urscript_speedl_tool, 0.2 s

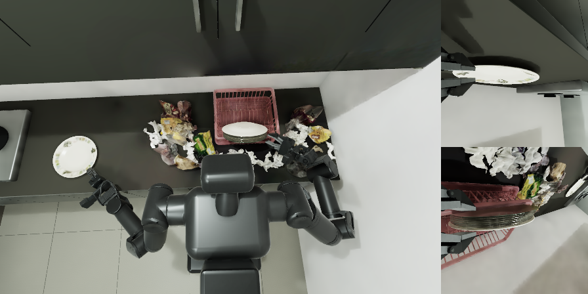R 250 1066 383, -77 31 56, 17 -74 65, 35. L -717 1191 239, -70 25 67, -17 -97 18, 12. Camera 1238, 0 95 30, 100 0 0

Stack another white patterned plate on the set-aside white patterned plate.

speedl(in_tool([0.000, 0.000, 0.000, 0.00, 0.00, 0.00]), a=5) # right
rq_move(173) # right
speedl(in_tool([-0.236, 0.115, -0.093, -0.10, -0.47, 0.39]), a=5) # left
rq_move(227) # left
